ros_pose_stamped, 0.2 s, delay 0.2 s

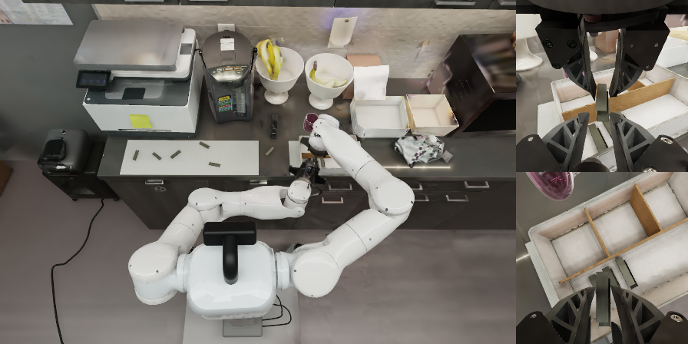R 510 -324 93, 29 -12 -95, -44 -90 -2, 15. L 470 -301 86, 84 -39 -38, -43 -90 0, 21. Camera -158 -44 1167, 48 -3 -88, -3 -100 2
right_pose: {position: {x: 0.5099, y: -0.3237, z: 0.0930}, orientation: {x: 0.962, y: -0.223, z: 0.155, w: 0.026}}
right_gripper: {position: 0.0152}
left_pose: {position: {x: 0.4703, y: -0.3011, z: 0.0864}, orientation: {x: 0.809, y: -0.182, z: 0.545, w: 0.121}}
left_gripper: {position: 0.0214}

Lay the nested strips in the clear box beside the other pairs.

right_pose: {position: {x: 0.5095, y: -0.3204, z: 0.0921}, orientation: {x: 0.963, y: -0.220, z: 0.154, w: 0.023}}
right_gripper: {position: 0.0103}
left_pose: {position: {x: 0.4700, y: -0.3013, z: 0.0864}, orientation: {x: 0.809, y: -0.182, z: 0.545, w: 0.120}}
left_gripper: {position: 0.0155}
